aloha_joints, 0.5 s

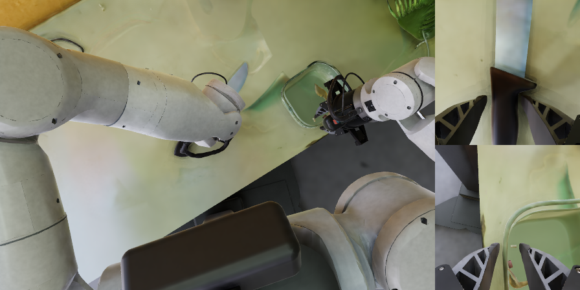R joints -156 -32 132 -132 -12 2 69, 189 -310 57, 7 28 -96, 98 16 12, 27. L joints -16 -98 46 -105 -149 24 43, 288 -37 18, 18 5 -98, -82 -54 -18, 42. Camera 105 -20 812, 15 -5 -99, -33 -95 0
[-0.283, -1.709, 0.798, -1.835, -2.596, 0.424, 0.743, 0.51, -2.717, -0.566, 2.309, -2.296, -0.209, 0.036, 1.204, 0.32]

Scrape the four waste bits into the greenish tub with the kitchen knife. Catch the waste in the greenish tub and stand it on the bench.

[-0.445, -1.630, 0.676, -1.937, -2.711, 0.519, 0.795, 0.63, -2.754, -0.600, 2.624, -2.406, -0.025, 0.082, 1.419, 0.73]
